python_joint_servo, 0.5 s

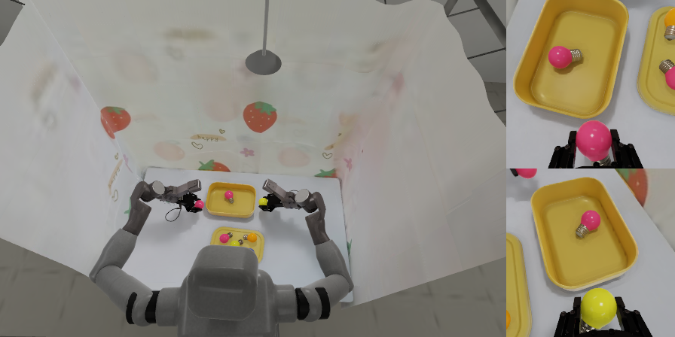R joints 20 36 -18 -97 -3 39 66, 466 -140 91, 29 63 -72, 90 -43 -1, 42. L joints -37 45 36 -90 -2 31 -76, 457 163 91, 9 -59 -80, -99 -16 1, 42. Camera -87 -48 1322, 51 -3 -86, -2 -100 2
right.servo_j([0.353, 0.636, -0.312, -1.692, -0.047, 0.687, 1.160])
right.gripper.move(0.042)
left.servo_j([-0.639, 0.786, 0.624, -1.563, -0.040, 0.533, -1.333])
left.gripper.move(0.042)

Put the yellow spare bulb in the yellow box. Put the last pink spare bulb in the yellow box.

right.servo_j([0.723, 0.415, -0.679, -1.211, -0.052, 0.385, 1.219])
right.gripper.move(0.032)
left.servo_j([-0.991, 0.412, 0.952, -0.961, -0.032, 0.174, -1.375])
left.gripper.move(0.031)
